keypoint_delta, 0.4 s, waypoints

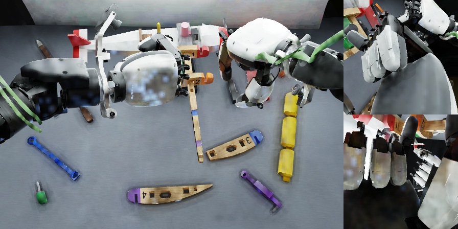R 117 613 355, -60 76 -26, 40 1 -92, 41, tips 38 105 70, 40 41 77, 25 72 4, 40 72 -9, 54 69 -26. L -32 589 400, 9 88 47, 99 -4 -11, 21, tips 31 -92 68, 31 -47 68, 17 -69 6, 31 -69 -8, 46 -70 -20. Camera 745, 0 90 44, 100 0 0

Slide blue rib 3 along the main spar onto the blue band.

R463505455606561509616538499t500500500i500500500 L500500500505500499493500500t500500500i500499500
